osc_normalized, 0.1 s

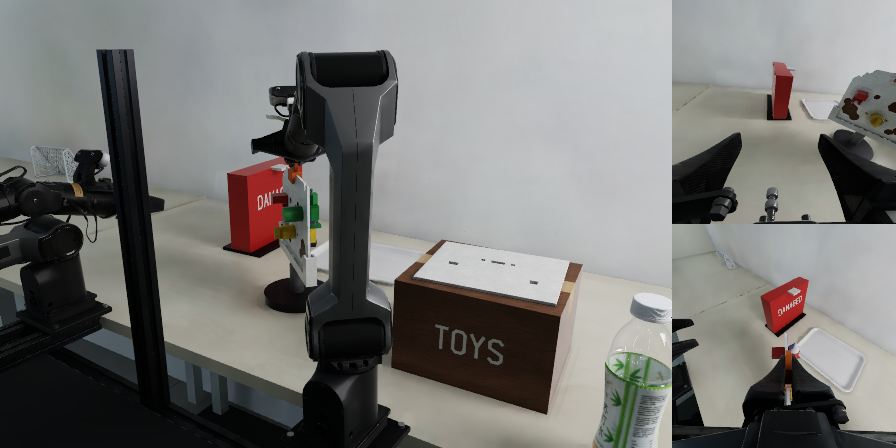R 305 7 279, 55 62 -55, 75 -67 0, 7. L 178 289 185, 96 -6 -26, -4 -100 7, 100. Camera -507 -614 491, 79 52 -31, 55 -84 0

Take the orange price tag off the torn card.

[0.000, 0.000, 0.000, -0.002, -0.001, -0.040, 1.00, 0.000, 0.000, 0.000, 0.000, 0.000, 0.000, -1.00]
